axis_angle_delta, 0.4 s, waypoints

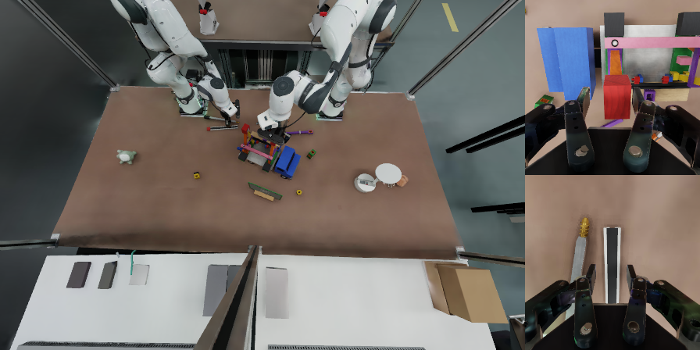R 168 -222 46, 0 0 -100, 99 10 0, 42. L 431 85 287, 0 0 -100, -42 -91 0, 49. Camera 877 25 1053, -31 0 -95, -2 100 0

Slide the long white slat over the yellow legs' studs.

right position: -0.1 0.1 -2.9; rotation: 0.24 0.33 0.91 0.1; gripper: 4.2
left position: 0.0 0.0 0.0; gripper: 4.9
